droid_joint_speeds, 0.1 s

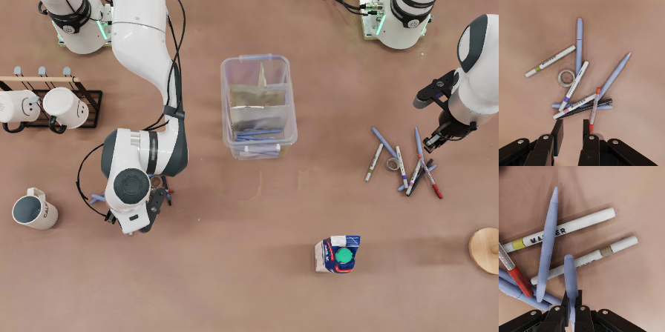R joints -110 -67 119 -89 39 109 -68, 589 -351 33, -13 -41 -90, 94 -33 2, 9. L joints -46 -5 40 -140 7 138 136, 485 489 184, 3 2 -100, -55 84 0, 25. Camera 860 38 1059, -35 -1 -94, 1 100 -2

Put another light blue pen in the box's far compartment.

[0.38, 0.48, -0.39, -0.21, -0.14, -0.22, -0.12, 1.00, -0.01, 0.03, -0.02, 0.03, 0.01, -0.04, -0.01, 0.71]
